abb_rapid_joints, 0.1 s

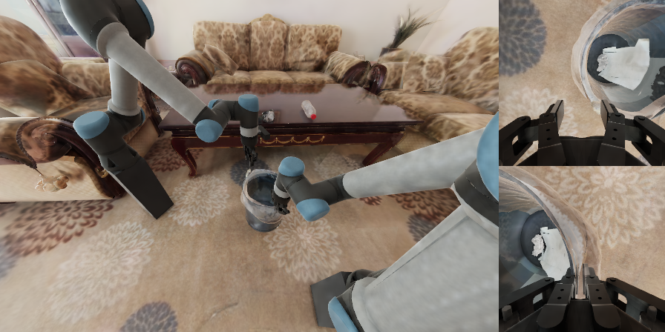R joints -157 -80 141 -154 -90 88, 164 -205 346, 3 4 -100, -66 -75 -5, 5. L joints -250 -57 99 -134 -92 -34, 286 -3 463, -3 -4 -100, -66 -75 5, 45. Camera -204 -239 957, 64 31 -70, 45 -89 1
T_ROB_R: MoveAbsJ [-157.3,-79.5,140.6,-153.9,-89.9,87.6], vmax, fine, tool0;
T_ROB_R: g_MoveTo 5.4;
T_ROB_L: MoveAbsJ [-249.7,-57.2,99.3,-134.2,-92.4,-33.5], vmax, fine, tool0;
T_ROB_L: g_MoveTo 44.7;

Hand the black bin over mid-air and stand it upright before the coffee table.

T_ROB_R: MoveAbsJ [-172.3,-82.7,146.0,-156.3,-89.0,72.7], vmax, fine, tool0;
T_ROB_R: g_MoveTo 0.3;
T_ROB_L: MoveAbsJ [-250.2,-64.5,104.1,-131.6,-92.3,-34.1], vmax, fine, tool0;
T_ROB_L: g_MoveTo 44.6;
